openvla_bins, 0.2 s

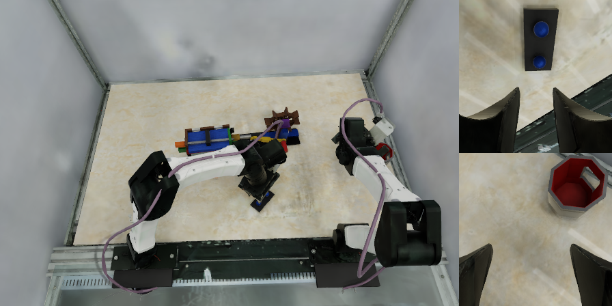R 419 -17 974, 61 -20 76, 61 74 -29, 89. L 85 136 948, 26 41 87, 76 47 -45, 36. Camera 963, -4 -51 -86

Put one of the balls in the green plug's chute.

139 132 142 128 136 129 252 128 128 127 128 128 128 101
